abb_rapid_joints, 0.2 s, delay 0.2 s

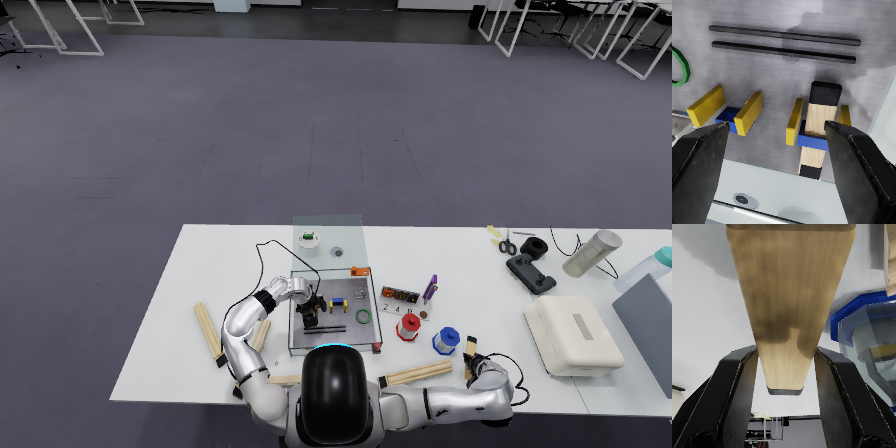R joints -20 -115 85 4 -61 -8 -20, 154 -431 59, 44 -16 -88, 38 93 2, 28. L joints -89 47 -84 15 -1 -42 -66, 297 48 121, 6 -23 -97, -8 97 -24, 50. Camera -108 13 1027, 65 -3 -76, -3 -100 2
T_ROB_R: MoveAbsJ [-20.3,-115.4,84.6,4.0,-61.2,-7.5,-19.7], vmax, fine, tool0;
T_ROB_R: g_MoveTo 27.6;
T_ROB_L: MoveAbsJ [-89.2,47.1,-84.0,14.8,-0.9,-41.7,-65.5], vmax, fine, tool0;
T_ROB_L: g_MoveTo 50.4;

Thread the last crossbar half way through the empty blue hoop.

T_ROB_R: MoveAbsJ [-23.9,-120.1,73.0,20.5,-62.4,-39.7,-44.2], vmax, fine, tool0;
T_ROB_R: g_MoveTo 0.0;
T_ROB_L: MoveAbsJ [-86.9,53.4,-78.4,8.9,-12.9,-41.2,-59.4], vmax, fine, tool0;
T_ROB_L: g_MoveTo 50.5;
